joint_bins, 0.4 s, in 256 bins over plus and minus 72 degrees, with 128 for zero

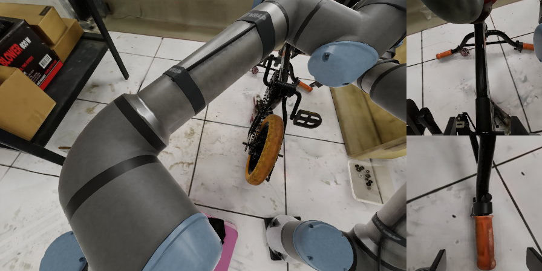R joints -109 -130 -79 -49 108 -71, 708 -621 87, 29 23 -93, 80 -60 10, 87. L joints -140 -127 -45 -74 112 -19, 508 -338 385, 53 -5 -84, -39 -90 -19, 64. Camera 76 -9 741, 44 -3 -90, -3 -100 2

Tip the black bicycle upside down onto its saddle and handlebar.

128 130 128 126 128 128 254 138 144 116 119 106 134 255
